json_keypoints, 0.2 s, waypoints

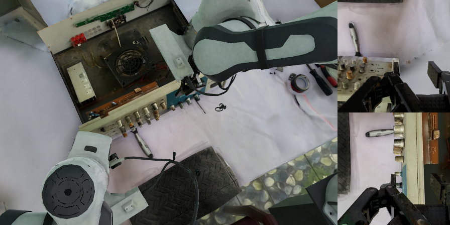R 468 -52 176, -5 40 -91, 100 3 -4, 54. L 339 221 196, 24 3 -97, -13 99 0, 46. Camera 168 108 974, 28 -14 -95, -43 -90 0
{"right": {"points": [474.2, -100.8, 285.5, 431.3, -53.6, 177.4, 505.3, -51.2, 174.5]}, "left": {"points": [310.7, 217.6, 312.5, 334.7, 253.5, 195.8, 343.3, 188.3, 196.0]}}

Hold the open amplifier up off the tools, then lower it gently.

{"right": {"points": [475.8, -95.4, 271.1, 433.6, -48.1, 162.7, 507.4, -45.9, 160.2]}, "left": {"points": [310.9, 217.5, 312.4, 334.9, 253.1, 195.7, 343.4, 188.5, 195.9]}}
